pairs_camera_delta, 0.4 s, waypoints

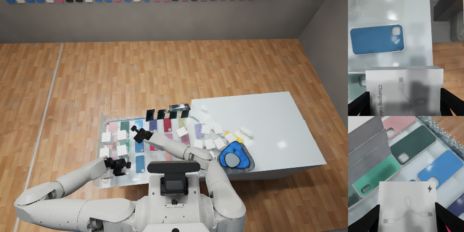R -302 159 1482, -56 4 83, 55 -73 41, 62. L -371 400 1350, 34 45 83, 3 87 -49, 74. Camera 1411, 0 -48 -88

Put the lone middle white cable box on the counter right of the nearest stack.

R: position x=-2 y=+1 z=+11 rotation rx=+0.4 ry=-0.1 rz=+0.3 grip=-5 | L: position x=+0 y=+6 z=+6 rotation rx=+0.1 ry=+0.3 rz=-0.1 grip=-5
